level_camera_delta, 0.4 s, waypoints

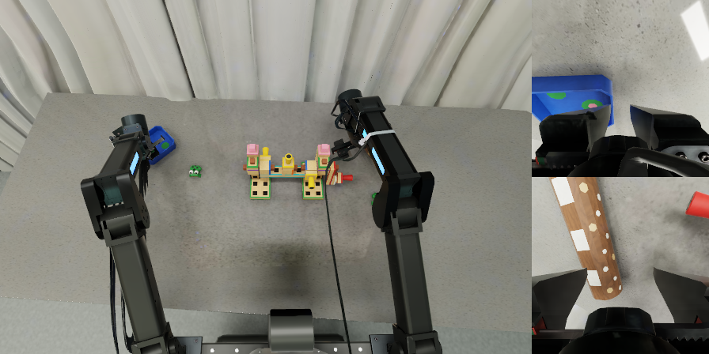R 277 841 491, 35 93 14, -91 37 -20, 76. L -419 889 494, -38 87 31, -71 -6 -70, 25. Camera 936, -2 90 43, 100 2 0

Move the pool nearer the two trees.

R526516518503482468501 L507494508504502495501
